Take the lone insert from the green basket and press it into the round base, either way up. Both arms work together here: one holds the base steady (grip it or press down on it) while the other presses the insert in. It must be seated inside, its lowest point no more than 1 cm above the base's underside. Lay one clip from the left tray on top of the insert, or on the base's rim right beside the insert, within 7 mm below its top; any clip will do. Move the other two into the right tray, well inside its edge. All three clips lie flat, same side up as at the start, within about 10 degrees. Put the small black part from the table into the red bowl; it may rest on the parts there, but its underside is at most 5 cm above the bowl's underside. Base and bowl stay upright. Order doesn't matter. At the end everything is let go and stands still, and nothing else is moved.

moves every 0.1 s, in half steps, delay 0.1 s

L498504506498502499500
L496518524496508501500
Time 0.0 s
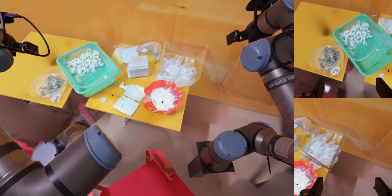C559 R599638400496587548600500507088 L377639386496588548600502505088

L494540552489518501500
L499566582485528502500
L511596608479536501500
L528622627479542503500
L552650638476546506500
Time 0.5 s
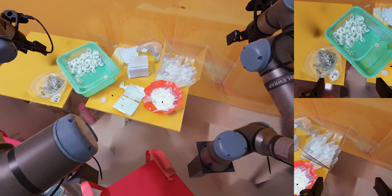C559 R599638400496587548600500507088 L378656405505593536598502482088

L580676637473550509500
L609698628472552511500
L632712611474554512500
L646716588476552512500
L650712560478548513500
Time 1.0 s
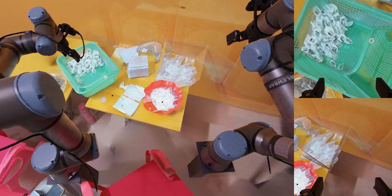C559 R599638400496587548600500507088 L403701433507599513583502444088

L642696533480544513500
L625668512485538510500
L596628503489528510500
L560580499494518507500
L527534499497508503500
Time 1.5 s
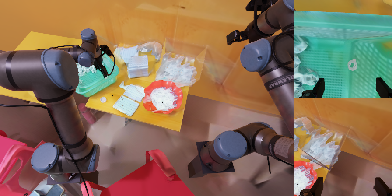C559 R599638400496587548600500507088 L429736436500600500565500424088

L506506502
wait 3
R492502506500498500500
R474506522499492502500
R442514547501484502500
R409526569501474504500
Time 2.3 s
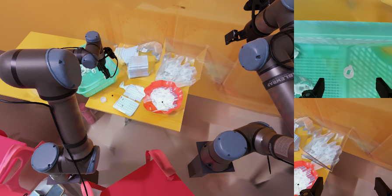C559 R595639404494587548599501511088 L430737436500600500564500423088

R378536588501466504500
R348550596500458506500
R321564599502452507500
R295578593504446507500
R276594581504440509500
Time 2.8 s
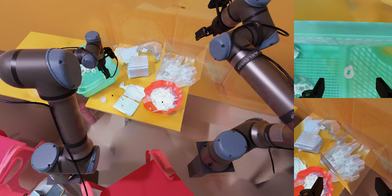C559 R560651425474586544590505543088 L430737436500600500564500423088

R260608563504436509500
R252622540505434512500
R248634514507434512500
R253644486509434513500
R265652458509434513500
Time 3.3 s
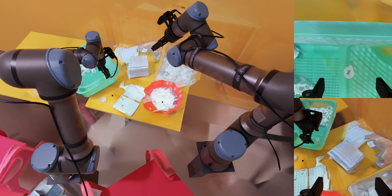C559 R503679433447580527556509583088 L430737436500600500564500423088

R280654431509434515500
R302654410509436515500
R326650392509440515500
R353644383509444515500
R379632379507448514500
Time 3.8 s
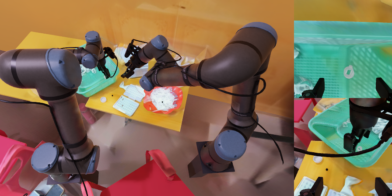C559 R459713413430572502508506599088 L430737436500600500564500423088

R407618384507454514500
R429600392505462512500
R450580408503470511500
R465560429502478507500
R480538458503486505500
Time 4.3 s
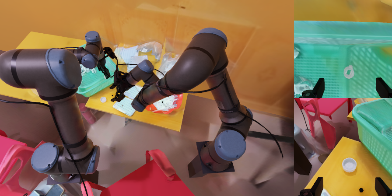C559 R443735390426565483479501598088 L430737436500600500564500423088

R492516481501494502500
R499504496
hold
hold
hold
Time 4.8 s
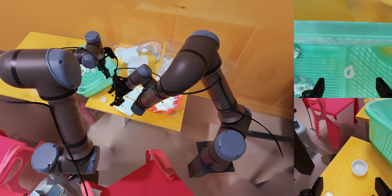C559 R442737388426564482476500597088 L430737436500600500564500423088

hold
R493500502500500500461 L503512503500500500460
R486500505500500500461 L507522506500500500460
R481500508500500500463 L510532509500500500460
R489502503500500500479 L509520506500500500465
R484502504500500500493 L505510503500500500481
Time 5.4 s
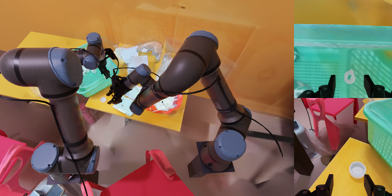C559 R440737389426564482476500597049 L431741437500600500564500423045

R480502507 L502500501500500500489
R480500507
R484500506
R484500504
R482500506
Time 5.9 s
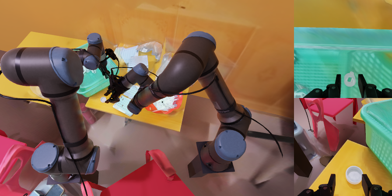C559 R436737390425564482476500597049 L431741437500600500564500423033

R482502506
R484502506
R484502504
R486500505
R491500502
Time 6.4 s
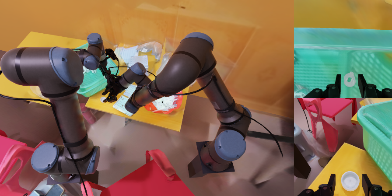C559 R432737392425564482476500597049 L431741437500600500564500423033

R493504502
R496508501
R494508500
R494506500
R494506500
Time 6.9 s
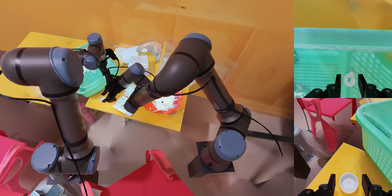C559 R431738392426564482476501597049 L431741437500600500564500423033

R496506501
R498504501
R498504501
R498504499
R498504499
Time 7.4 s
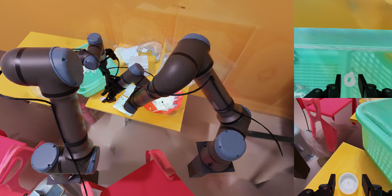C559 R431739392426564482476501597049 L431741437500600500564500423033

R498504499
R500506500
R500506500
R500504500
R498506499
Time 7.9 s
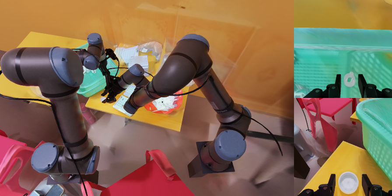C559 R431741392426564482476501597049 L431741437500600500564500423033

R498506499
R498506499
R500504500
hold
hold
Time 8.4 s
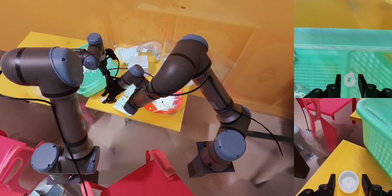C559 R431742392426564482476501597049 L431741437500600500564500423033

hold
hold
R500500500500500500460 L500500500500500500466
R500500500500500500460 L500502500500500500466
R500500500500500500460 L500502500500500500468
R500500500500500500463 L500500500500500500480
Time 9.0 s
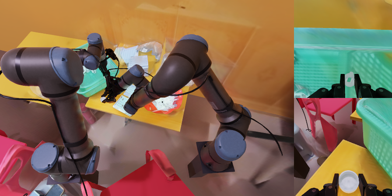C559 R431742392426564482476501597037 L431741437500600500564500423020

R500500500500500500463 L500500500500500500480
R500500500500500500463 L500500500500500500480
L500488500
R500500500 L500476500
R500500500 L500466500
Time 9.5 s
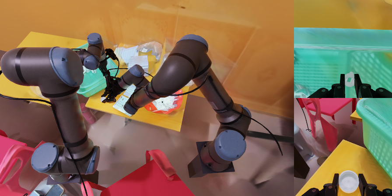C559 R431742392426564482476501597037 L431740437500600499564500423020

L499464502
L499474502
L499484502
R500500500 L500494500
L500496500
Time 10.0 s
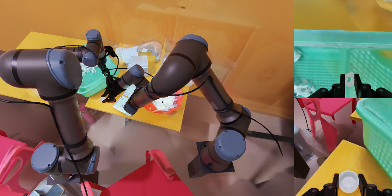C559 R431742392426564482476501597037 L431736437500600499564500423020

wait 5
R498500499
R500500500 L497492495501496498490
R500500500 L494472478501484496490
R500500500 L485444455501468496490
L478420428500452494490
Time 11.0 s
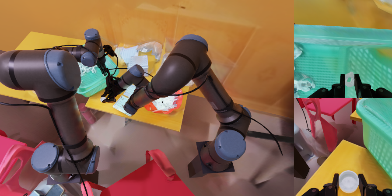C559 R431742392426564482476501597037 L430731434502600500570499429020

L475406407498442491490
L477402391499434489490
L482408381499430489490
L487420379496430491490
L489436383496436491490
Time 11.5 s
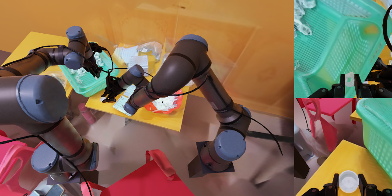C559 R431742392426564482476501597037 L426710409509600502596492473020

L496452398496444491490
L499468419498456493490
L501482449497472495490
L498494477499488498490
L497500495
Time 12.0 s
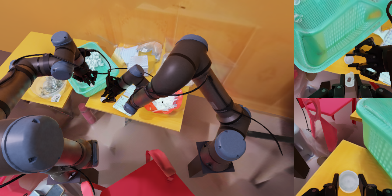C559 R431742392426564482476501597037 L425702393512599503599487503020

hold
hold
hold
L501518502498496499490
L507558504499482498490
L514608502499466496490
